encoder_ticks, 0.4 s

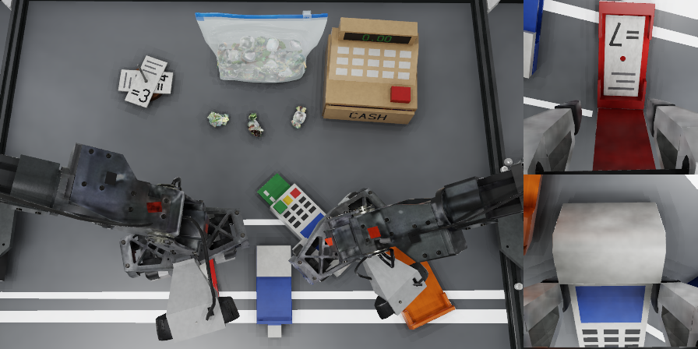R joints 7 16 33 -14 37 -115, -23 -107 16, 13 15 -98, -70 72 2, 55. L joints -7 11 16 -4 61 70, -65 83 106, -7 -2 -100, -26 97 0, 48. Camera -158 -16 826, 28 1 -96, 0 -100 -1
2127,2229,2420,1893,2465,736,55,1970,2179,2229,1998,2739,2845,48

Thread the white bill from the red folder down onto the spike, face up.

2127,2229,2420,1893,2465,736,14,1940,2219,2261,2033,2691,2832,49
